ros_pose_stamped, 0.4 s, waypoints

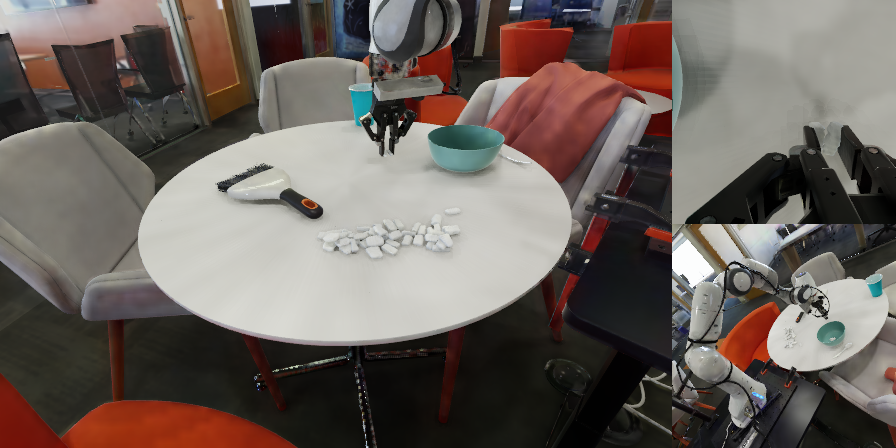R 662 -30 46, 2 -1 -100, 55 83 1, 21. Camera 184 625 371, 60 -58 -55, -73 -68 -7
pose: {position: {x: 0.6618, y: -0.0297, z: 0.0457}, orientation: {x: 0.288, y: 0.958, z: 0.000, w: 0.009}}
gripper: {position: 0.0214}

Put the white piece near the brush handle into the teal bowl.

pose: {position: {x: 0.5718, y: -0.1062, z: 0.1132}, orientation: {x: 0.099, y: 0.995, z: 0.002, w: 0.000}}
gripper: {position: 0.0000}
